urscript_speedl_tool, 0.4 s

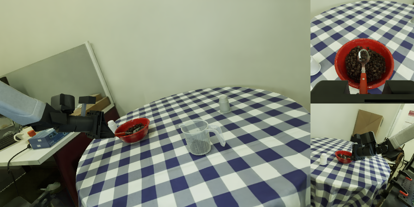R -267 259 573, 58 52 63, 74 -1 -68, 15. Camera 334, -9 30 95, 96 29 0

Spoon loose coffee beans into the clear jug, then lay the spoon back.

speedl(in_tool([0.164, 0.016, -0.087, -0.01, 0.02, 0.01]), a=5)
rq_move(255)
